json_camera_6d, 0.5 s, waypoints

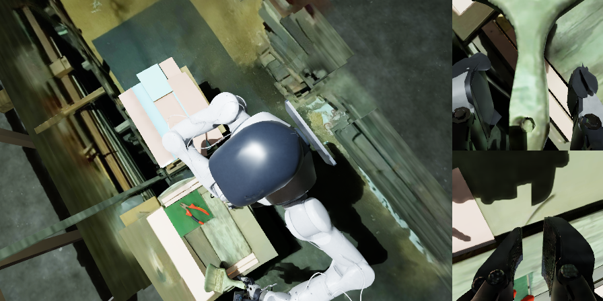R 35 304 1208, 20 50 84, 45 72 -53, 15. L 62 644 1019, -67 8 74, 11 -97 20, 55. Camera 1297, 0 -17 -99
{"right": {"position": [0.035, 0.304, 1.208], "rotation": [0.868, -0.489, 0.083, 0.454, 0.715, -0.532], "gripper": 0.015}, "left": {"position": [0.062, 0.644, 1.019], "rotation": [-0.735, -0.213, -0.643, 0.109, -0.974, 0.198], "gripper": 0.055}}

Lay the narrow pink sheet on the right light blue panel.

{"right": {"position": [0.032, 0.305, 1.233], "rotation": [0.869, -0.488, 0.084, 0.453, 0.714, -0.534], "gripper": 0.014}, "left": {"position": [0.063, 0.644, 1.018], "rotation": [-0.740, -0.212, -0.639, 0.112, -0.975, 0.194], "gripper": 0.014}}
